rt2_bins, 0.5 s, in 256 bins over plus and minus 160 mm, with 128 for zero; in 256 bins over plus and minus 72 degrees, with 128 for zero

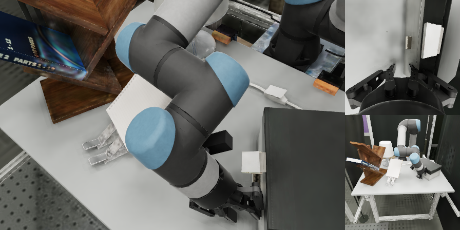R 589 175 42, -28 44 -85, -46 72 52, 40. Camera 839 263 675, -44 -43 -79, -63 77 -7

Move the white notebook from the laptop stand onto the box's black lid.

0 142 113 145 113 113 179 134
